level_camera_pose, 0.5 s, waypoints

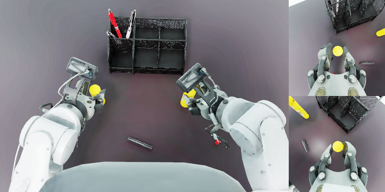R 125 903 267, -48 71 52, 73 0 68, 33. L -132 899 273, 27 70 66, 92 0 -38, 33. Camera 1010, 0 96 28, 100 0 0
R531726317452571552573500568033 L467725318527570566592500462033

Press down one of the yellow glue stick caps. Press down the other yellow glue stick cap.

R531728317452571551573500568019 L467727318526570566593500463019
